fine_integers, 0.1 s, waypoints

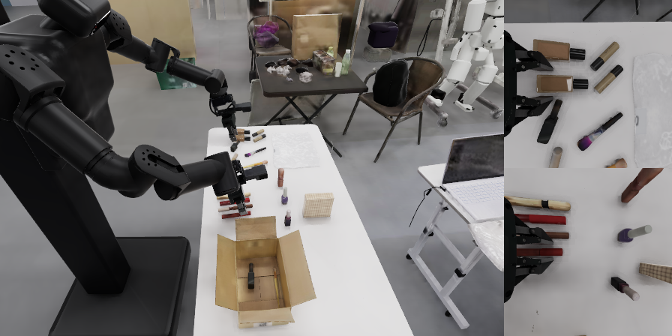R 460 -49 36, 24 4 -97, 17 -98 1, 24. L 408 454 24, 24 -2 -97, -6 -100 0, 47. Camera 492 -793 860, 0 77 -64, 100 -1 0
46048,-4909,3555,-30915,-2722,-3766,2402,40837,45363,2443,31076,-935,3777,4682

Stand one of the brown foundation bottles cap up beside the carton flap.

46028,-3761,8128,-30181,-2280,-4405,2470,40981,45353,1582,31079,-800,3996,4704
